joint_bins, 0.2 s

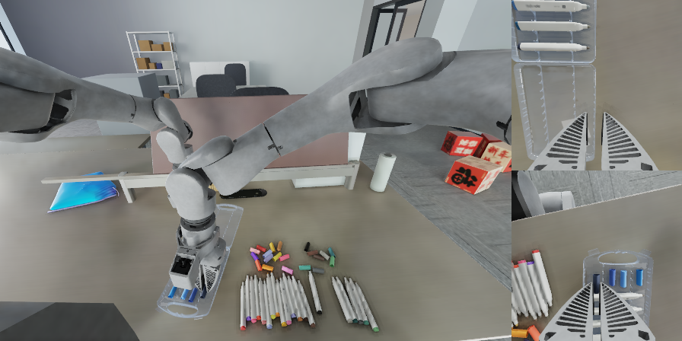R joints 16 2 -115 -101 14 -17 58, 74 166 42, 2 8 -100, 15 98 8, 10. L joints -19 35 129 -67 38 -56 -25, 330 244 40, 12 -3 -99, 15 99 -1, 25. Base. Camera -241 25 568, 87 2 -50, 1 -100 -1

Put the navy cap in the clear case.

128 128 128 128 128 128 128 13 128 127 130 128 128 129 130 56 128 128 128
